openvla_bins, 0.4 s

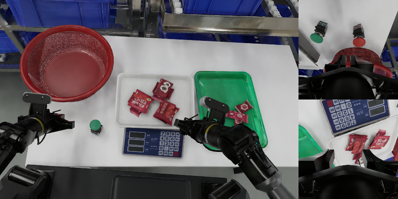R 126 89 684, -28 -1 96, -90 -34 -27, 56. L -299 58 723, 6 -14 99, -99 -10 5, 10. Camera 857, 10 -40 -91

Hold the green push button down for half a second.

142 153 123 165 115 120 169 158 126 145 78 120 142 0
